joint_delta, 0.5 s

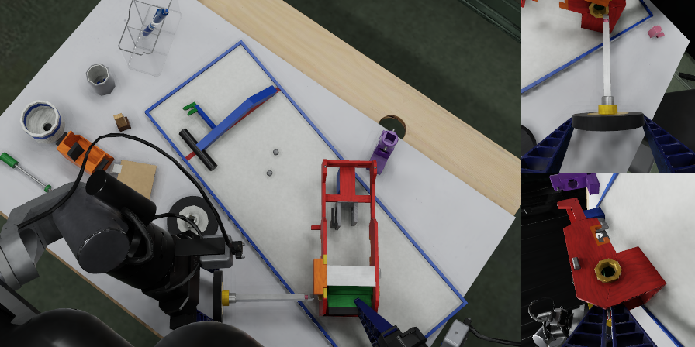R joints -27 -37 69 -48 0 -55 40, 297 -78 64, 37 88 -29, -28 -19 -94, 8. L joints 15 32 -19 -113 55 60 127, 177 105 60, 13 -62 -77, -76 -57 32, 84. Camera 146 -2 1197, 19 14 -97, 59 -81 0

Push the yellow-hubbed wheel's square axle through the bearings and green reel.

R500500500500500500500492 L470502501520517516505460
